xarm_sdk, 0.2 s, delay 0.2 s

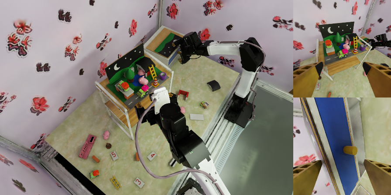R 483 -381 131, 72 -16 -68, -65 18 -74, 93. L 308 154 426, 80 -49 -34, -52 -85 1, 93. Camera 119 448 1024, 31 -42 -86, -81 -59 0
right.set_servo_cartesian([482.6, -380.7, 130.9, -132.5, 1.5, -104.0])
right.set_gripper_position(850)
left.set_servo_cartesian([308.3, 154.3, 426.4, 179.0, -70.1, -30.5])
left.set_gripper_position(850)

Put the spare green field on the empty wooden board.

right.set_servo_cartesian([488.8, -379.0, 129.7, -131.7, 0.8, -103.0])
left.set_servo_cartesian([308.3, 154.3, 426.6, 179.0, -70.0, -30.4])
